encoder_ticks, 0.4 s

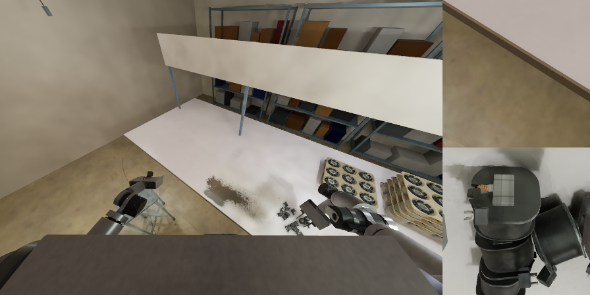R joints 136 -77 96 1 24 -66 -143, 287 -530 58, -17 34 -92, -91 -42 1, 47. L joints -80 -90 107 -99 22 42 -25, 509 423 245, 75 -1 -66, -1 -100 0, 78. Torso joints 226. Base. Camera 80 -1 976, 69 0 -72, 0 -100 1
3594,1177,3138,2063,2321,1299,426,47,1143,1020,3268,927,2294,2529,1767,78,226,0,0,2048

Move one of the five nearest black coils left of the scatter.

3628,1186,3154,2014,2316,1294,391,47,1144,1026,3280,873,2283,2582,1773,77,200,0,0,2050
